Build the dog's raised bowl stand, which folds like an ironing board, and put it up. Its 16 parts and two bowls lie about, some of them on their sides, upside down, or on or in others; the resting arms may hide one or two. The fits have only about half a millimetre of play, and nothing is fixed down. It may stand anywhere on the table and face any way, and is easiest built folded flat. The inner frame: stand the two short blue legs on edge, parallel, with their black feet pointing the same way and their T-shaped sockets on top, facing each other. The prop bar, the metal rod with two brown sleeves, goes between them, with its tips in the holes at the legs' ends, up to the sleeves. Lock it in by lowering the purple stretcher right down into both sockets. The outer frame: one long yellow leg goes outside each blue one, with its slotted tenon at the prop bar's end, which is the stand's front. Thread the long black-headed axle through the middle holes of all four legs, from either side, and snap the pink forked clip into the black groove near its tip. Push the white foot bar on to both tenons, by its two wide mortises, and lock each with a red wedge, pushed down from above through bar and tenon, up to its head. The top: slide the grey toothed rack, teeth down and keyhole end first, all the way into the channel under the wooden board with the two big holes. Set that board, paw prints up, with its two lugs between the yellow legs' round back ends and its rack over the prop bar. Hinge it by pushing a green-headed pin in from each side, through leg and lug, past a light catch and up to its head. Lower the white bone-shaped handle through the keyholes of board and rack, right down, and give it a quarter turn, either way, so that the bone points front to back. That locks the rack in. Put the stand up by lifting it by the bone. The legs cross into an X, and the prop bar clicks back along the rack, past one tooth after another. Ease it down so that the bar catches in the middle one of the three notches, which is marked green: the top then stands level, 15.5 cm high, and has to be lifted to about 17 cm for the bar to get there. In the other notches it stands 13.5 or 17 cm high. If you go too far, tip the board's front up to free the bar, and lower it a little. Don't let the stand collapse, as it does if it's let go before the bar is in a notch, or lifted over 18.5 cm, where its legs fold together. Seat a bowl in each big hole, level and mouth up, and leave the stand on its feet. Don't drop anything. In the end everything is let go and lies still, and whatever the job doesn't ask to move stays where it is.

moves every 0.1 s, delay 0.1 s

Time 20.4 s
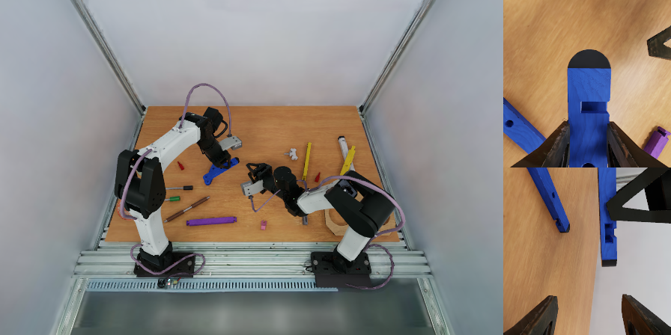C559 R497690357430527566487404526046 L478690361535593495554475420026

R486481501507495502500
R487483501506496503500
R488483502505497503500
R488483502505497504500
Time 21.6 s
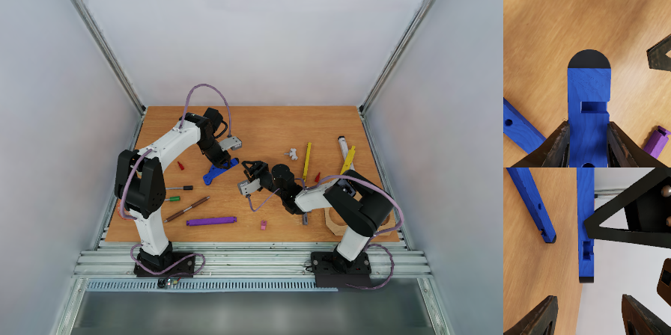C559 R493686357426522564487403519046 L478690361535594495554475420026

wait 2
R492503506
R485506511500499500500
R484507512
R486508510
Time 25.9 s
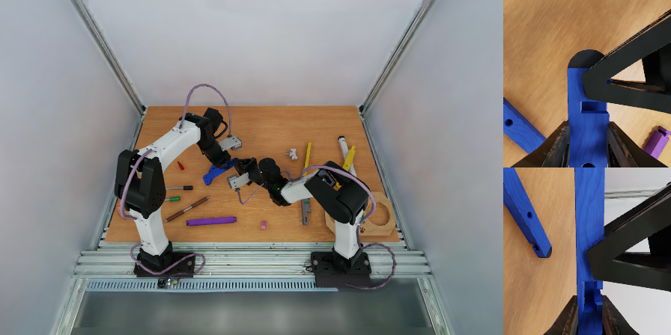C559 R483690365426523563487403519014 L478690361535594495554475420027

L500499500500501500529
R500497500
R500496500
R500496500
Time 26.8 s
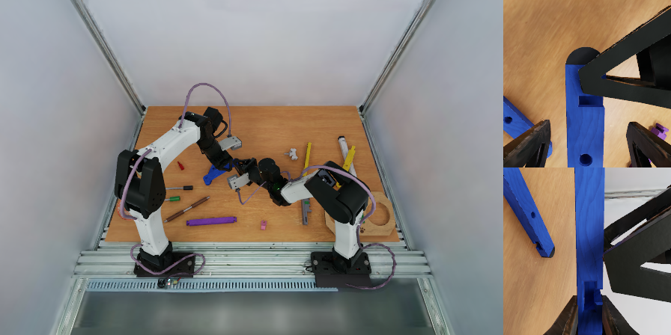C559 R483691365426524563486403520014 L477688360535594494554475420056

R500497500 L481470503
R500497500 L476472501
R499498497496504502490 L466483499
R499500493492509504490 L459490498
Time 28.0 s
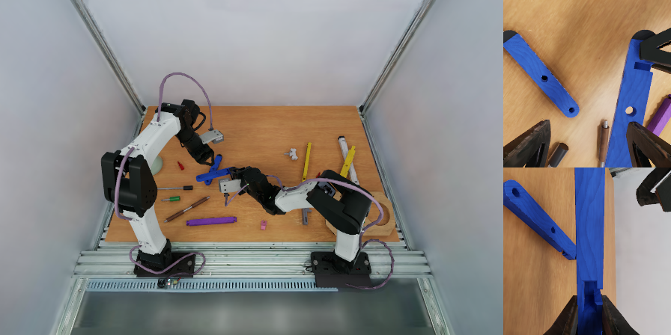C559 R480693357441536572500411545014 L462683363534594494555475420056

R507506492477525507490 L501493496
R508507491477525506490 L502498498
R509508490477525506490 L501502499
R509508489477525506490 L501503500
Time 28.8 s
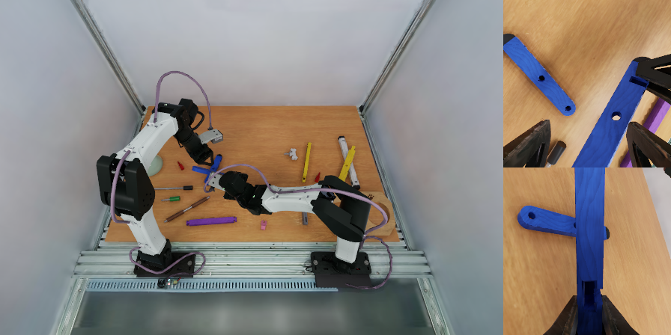C559 R477693350463559572537438569014 L462680361535593495554476419056

R513519484476524502490 L500502501
R513523483476524500490 L500502501
R513527483476524499490 L500502501
R513529481475524498490 L500502501
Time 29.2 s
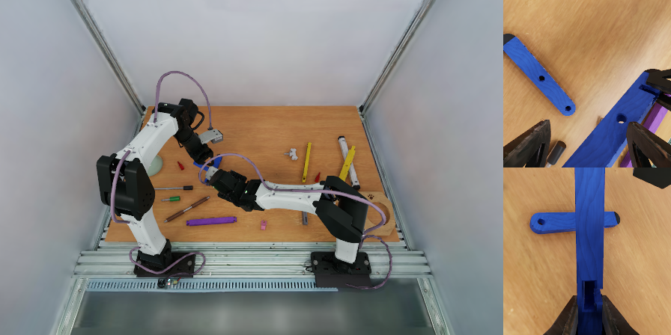C559 R476692346472569566554455571014 L462680361535593495554476419056

R513529479475523499490
R513527478474523499490
R513526477474522500490
R512525478474522500490
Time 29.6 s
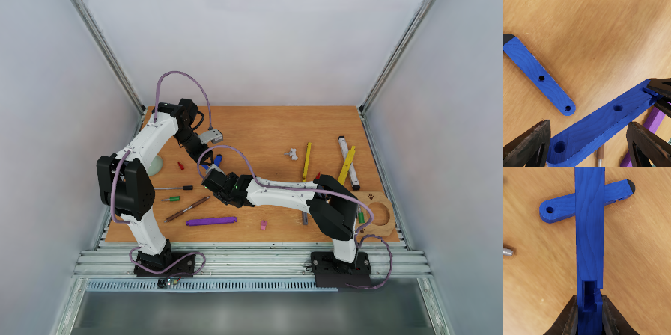C559 R476695342479580556569472566014 L462680361535593495554476419056

R513526478474522500490
R513526479474522499490
R513526479474523499490
R513525479474523499490
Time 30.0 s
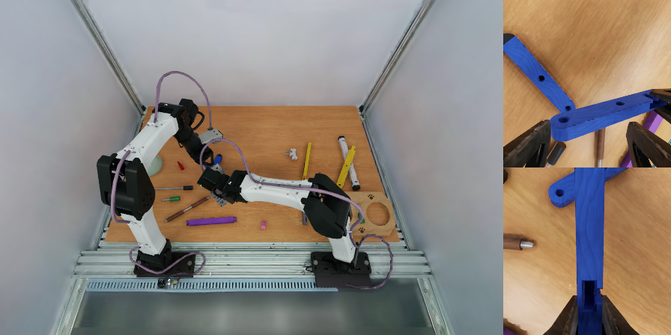C559 R475698338482588544580487558014 L462681361535593495554476419056

R513525479474523499490
R513529480479517497490
R513532482485513496490
R513533484490508494490
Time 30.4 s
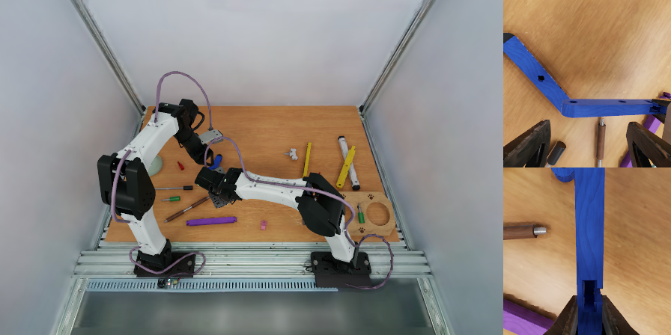C559 R474702332483594529589502545014 L462681361535593495554475419056

R514532486492506494490
R514534489494504493490
R513534490495503493490
R512532492495502493490
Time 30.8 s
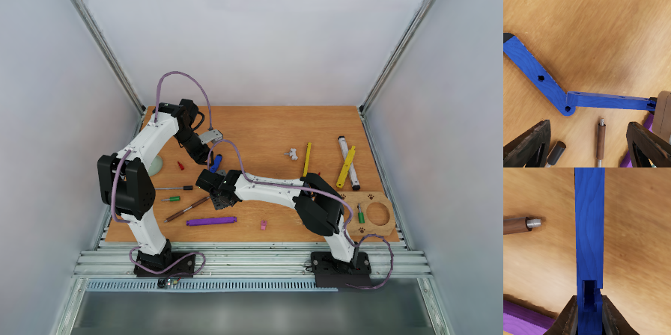C559 R474705331484595527591503542014 L462681361535593495554475419056

R512529493496502494490
R513528494496502494490
R513528494496502494490
R513527494496502493490
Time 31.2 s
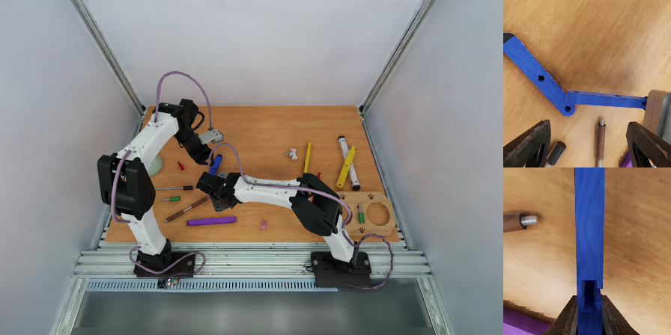C559 R474708331484595527591503542014 L462681361535593495554475419056

R513526494496502493490
R514524493496502493490
R514522493496502493490
R514521493496502493490
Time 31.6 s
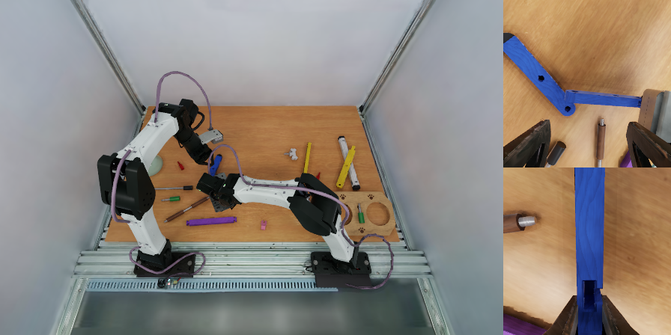C559 R474709331484595527591503541014 L462681361535593495554475419056

R514520493496501493490
R514520493496501493490
R514519493496501493490
R511513495497501495490
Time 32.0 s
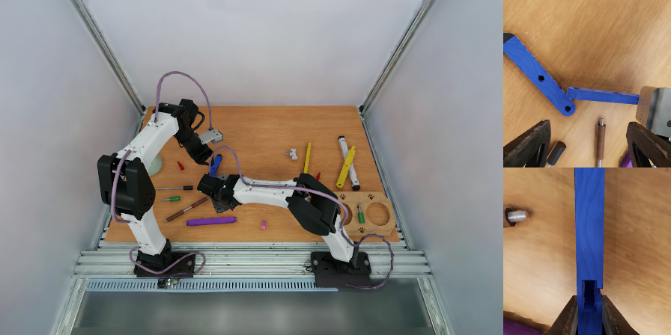C559 R475712330486596526591502541014 L462681361535593495554475419056

R507506497498501497490
R505500498
R503499499
R502499499
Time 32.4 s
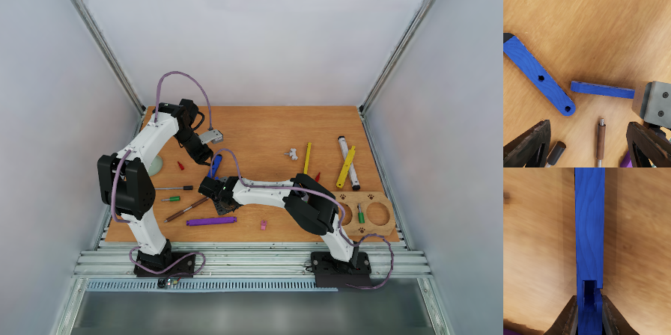C559 R477715329490597524592500540014 L462681361535593495554475419056

R501498500
hold
R500498501
R499498501
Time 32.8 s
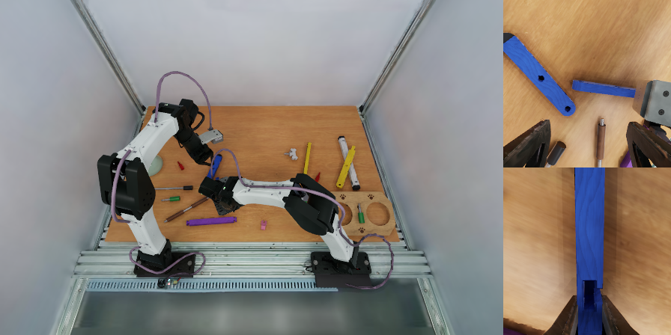C559 R478715329490597524592499540014 L462681361535593495554475419056

R499498501
R499498501
R499498501
R499498501
R499498501
R499498501
R499498501
R499498501
R499498501
R499498501500500500533
R499498501500500500533
R499498501500500500529
R499498501
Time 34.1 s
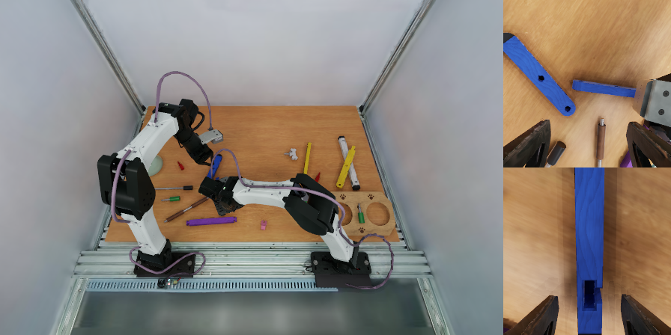C559 R478715329491597524592499540046 L462681361535593495554475419056

R499498501
R499498501
R498498501
R498487501
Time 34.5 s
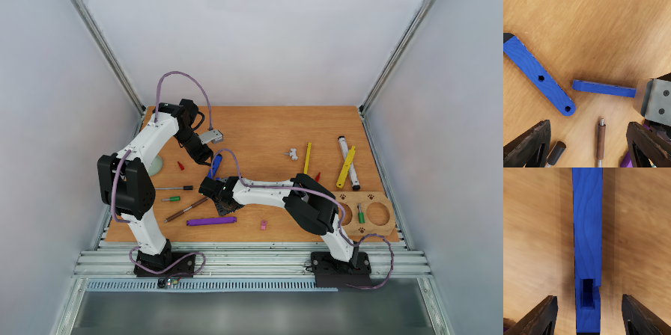C559 R478715329491597523592499540046 L462681361535593495554475419056

R498477501
R500467502
R503460502
R512454506
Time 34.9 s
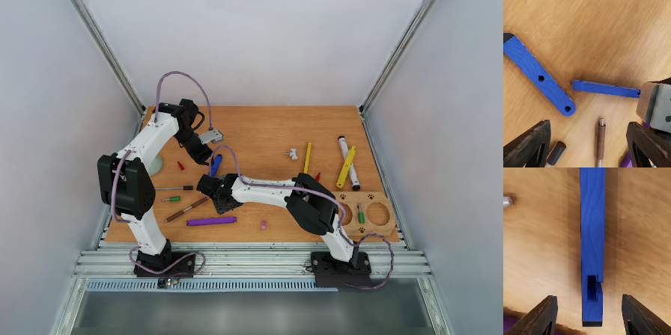C559 R477711329491597523592499540046 L462681361535593495554475419056

R520450509
R524453511
R529456515
R530459516
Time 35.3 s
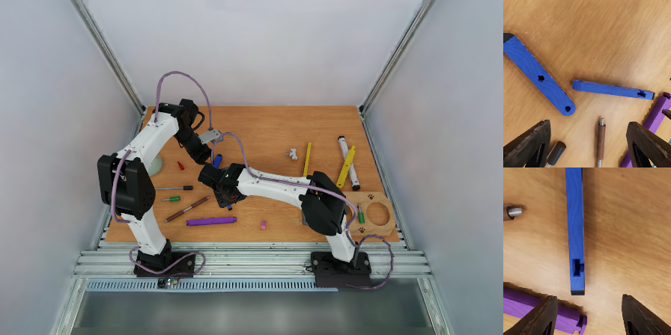C559 R482697332490597524592500538046 L462681361535593495554475419056

R532461515
R524470511
R515479505 L500508503502492503500
R506489500500497500500 L499516507504485505500
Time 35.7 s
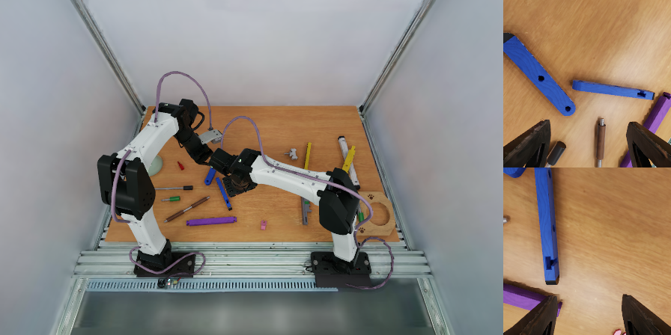C559 R489688337491597524593499537046 L462681361535593495554475420056

R502494499 L497524509505478507500
R501495499 L496527510506475509500
R500495500 L495522514509473509500
R500495500 L495519518511471509500
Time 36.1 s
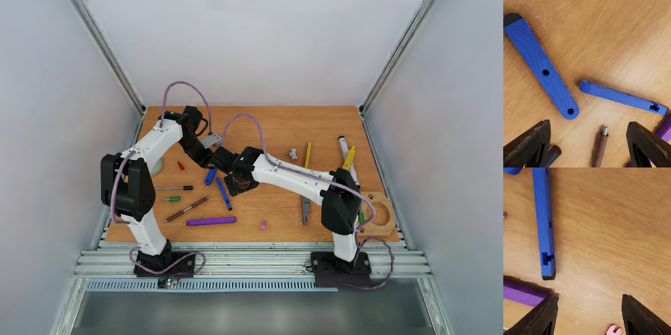C559 R490688336492597523592499539046 L461691363528596501571480432056

R500495501 L494518518511472509500
R500495501 L493516517511474508500
R500496501 L494512515510478507500
R500498501 L494506511509484505500
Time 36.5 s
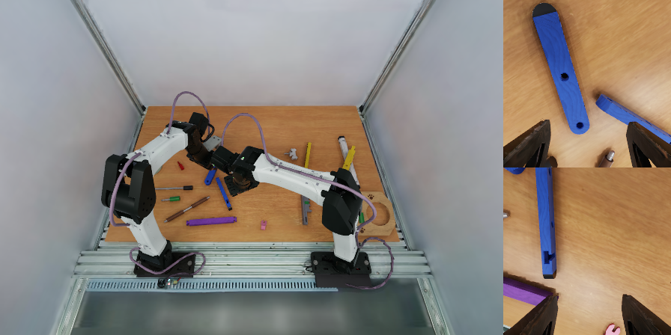C559 R490687336491597523592499540046 L460697365519598511584489447056

L494504510508486504500
L495504508507488504500
L495506506506488504500
L496507505506489505500
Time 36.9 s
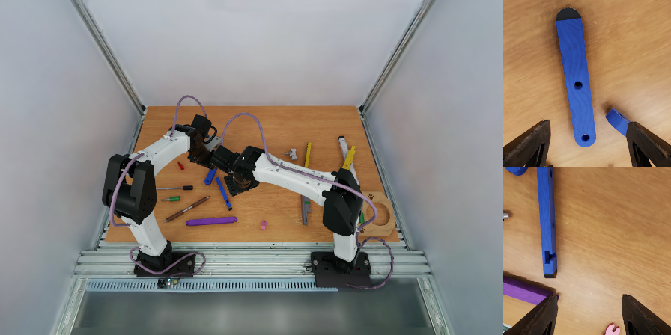C559 R490687336491597523592499540046 L460699368514597518591495459056

L495508504505489505500
L494509504505490505500
L494507502504492504500
L495507501503494503500
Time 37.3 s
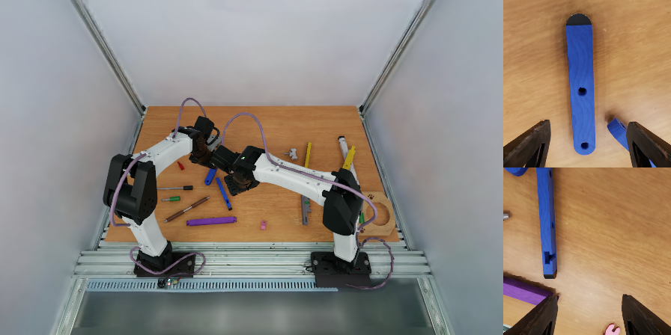C559 R490686336491597523592499540046 L459700370510597522594498466056

L496505500502496503500
L497505499502498502500
L497505498501498502500
L497505498501499502500
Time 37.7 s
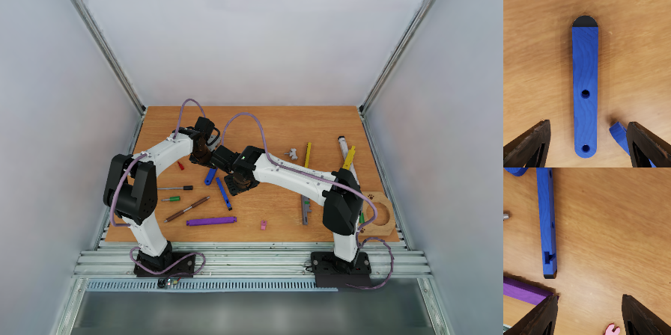C559 R490686336491597523592499540046 L459701370509597523595499468056

L497503498
L498501500
hold
L499498501
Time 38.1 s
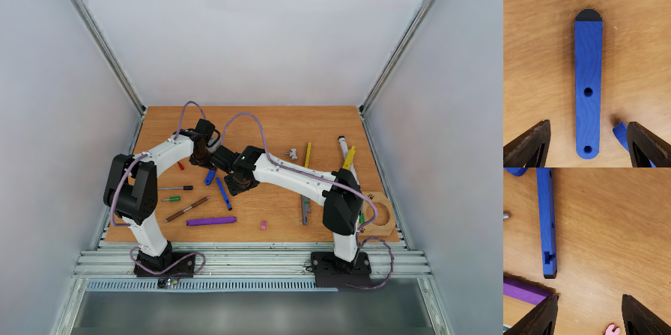C559 R490686336491597523592499540046 L458702369507597523595500468056

hold
hold
hold
hold
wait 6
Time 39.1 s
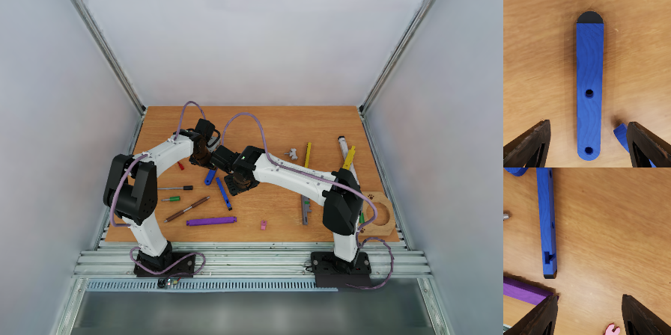C559 R490686336490597523592499540046 L458702370507597524595500469056

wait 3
L501512502
L502521505
L503524506
L503527508
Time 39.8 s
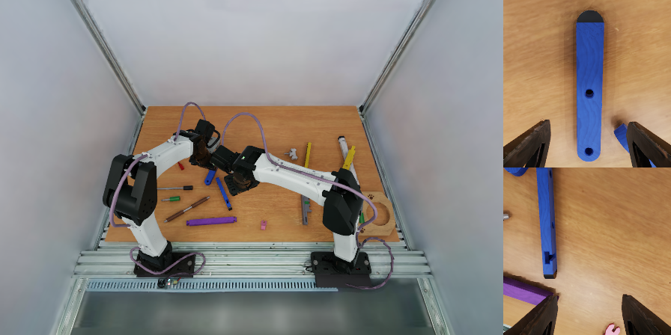C559 R490686336490597523592499540046 L458703370508597524595500469056

L503530508
L503531507
L502527506
L502524506
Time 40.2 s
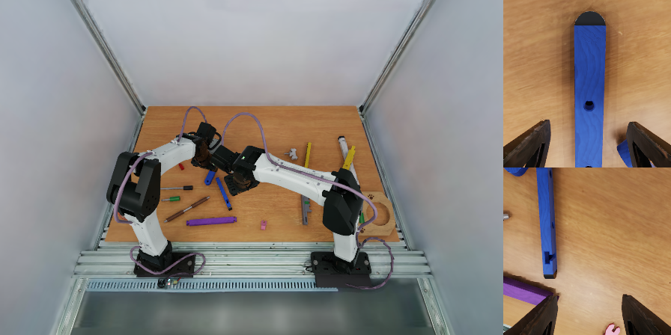C559 R490686336490597523592499540046 L459708371508597525595500469056

L502522505
L502522505
L501523504
L501524503
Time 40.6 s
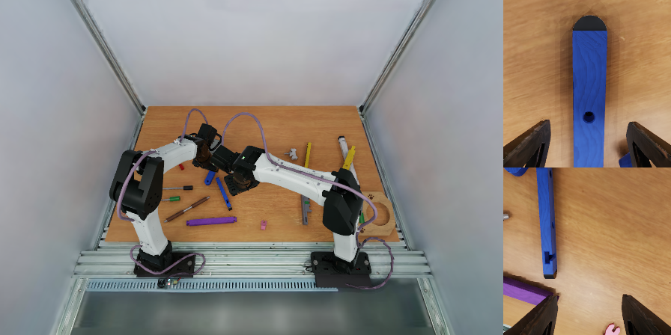C559 R490686336490597523592499540046 L459711373508596525595500469056

L501521502
L501519501
L500516501
L500515501
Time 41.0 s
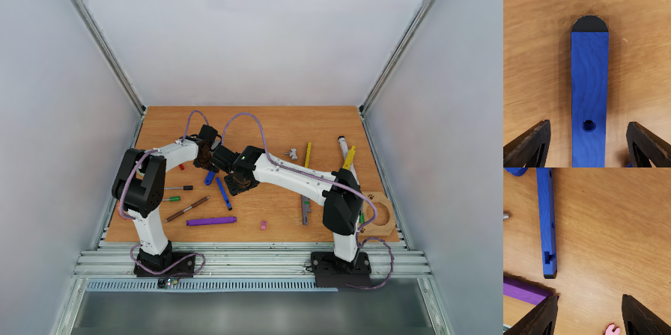C559 R490686336490597523592499540046 L460712373508596526595500469056

L500515500
L500515500
L500513499
L500508500
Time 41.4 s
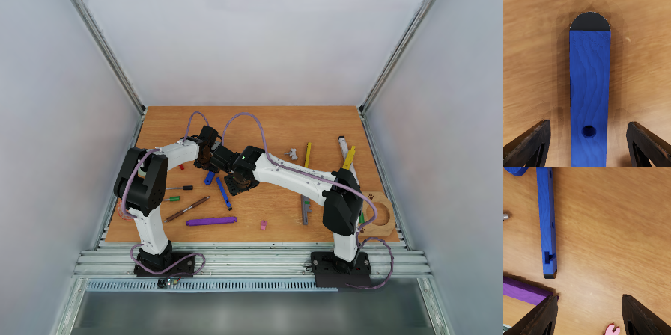C559 R490686336490597523592499540046 L460715373507597524595500469056

hold
hold
hold
hold
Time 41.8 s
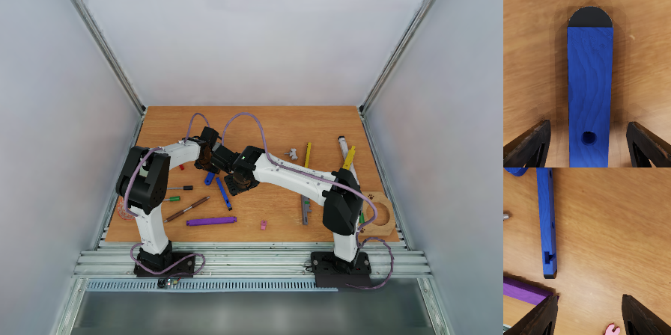C559 R490686336490597523592499540046 L460716373507597524595500469056

hold
L500499500500500500460
L500499500500500500460
L500499500500500500460
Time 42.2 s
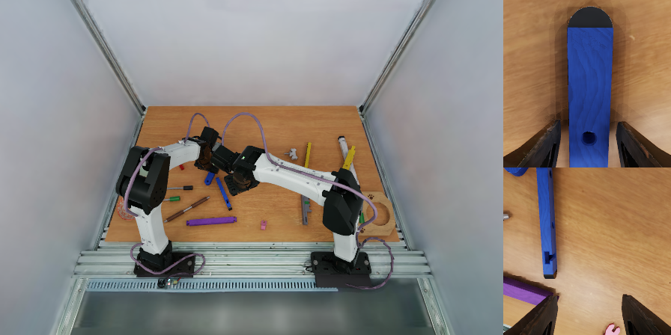C559 R490686336490597523592499540046 L460716373507597524595500468025

L500499500500500500475
L500499500500500500476
L500499500500500500476
R500500500506493501500
R500500500511487501500
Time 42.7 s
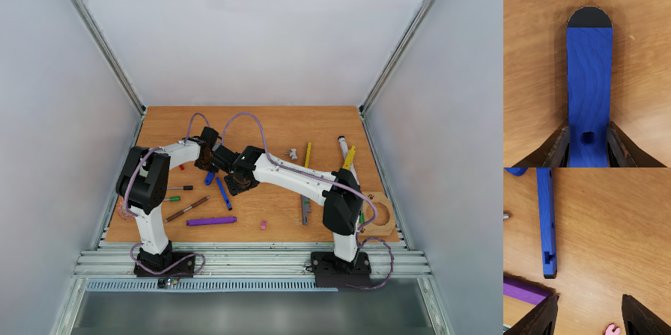C559 R490686336490597523592500540046 L460716373507597524595500468025

R502500500516482501500
R504497501519479501500
R500493502521476502500
R497492503522475502500
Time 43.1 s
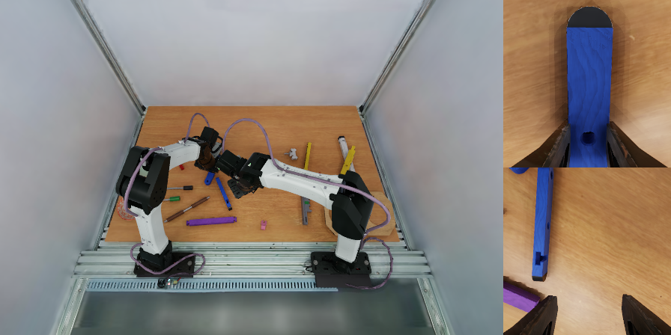C559 R492688337486594531586495551046 L460716373507597524595500468025

R497494503522475502500
R496495503523475502500
R497495503523475502500
R496493505523475502500
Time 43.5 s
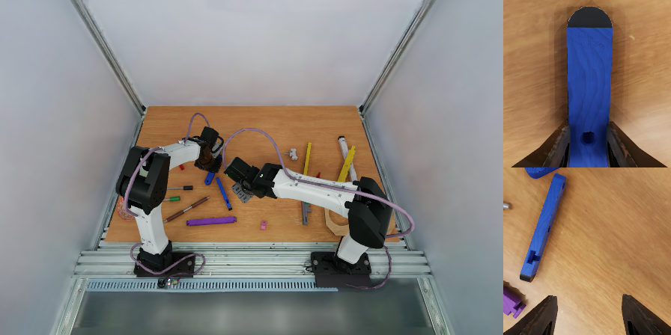C559 R494688337476586544571485569046 L460716373507597524595500468025

R495492505523475502500
R495491505524475502500
R496492504524475502500
R496492504523475503500
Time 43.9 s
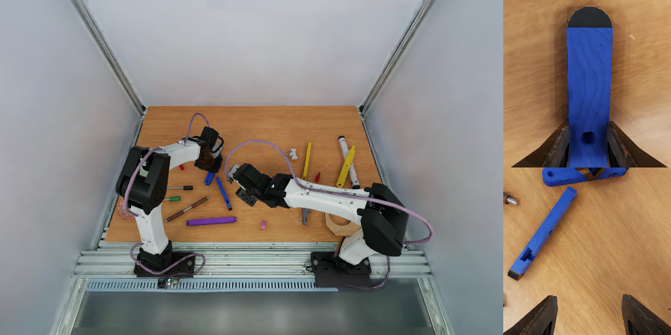C559 R494688337464578552554472580046 L460716373507597524595500468025

R495491504523476504500 L500489500
R495491505523475504500 L500479500
R495491503522475504500 L504469493500502499490
R494490501522474504500 L509459488500504498490
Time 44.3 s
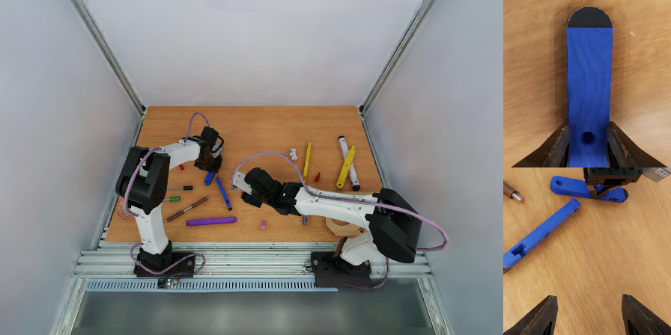C559 R495688338452568556537458583046 L459715372506598521595501468025

R494489500522474505500 L517456481499510494490
R494489499523473505500 L523456477498516491490
R494490498523473505500 L527463472496521489490
R494489497523472505500 L527470467494523488490
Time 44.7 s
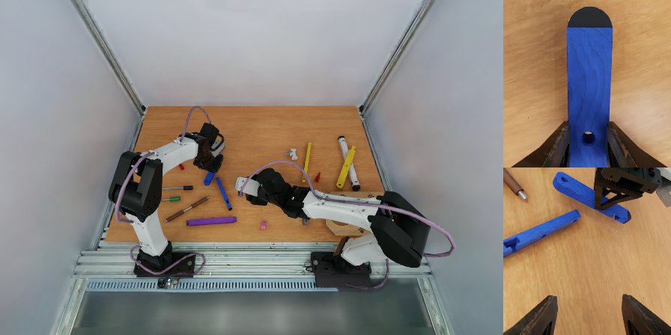C559 R496688340441559555522446581046 L462706367511598518592497462025

R493488495523472505500 L529473465493525487490
R494488494523472505500 L530472464494525486490
R494489492524472505500 L530472463494525486490
R495491491523471504500 L531470463494525485490
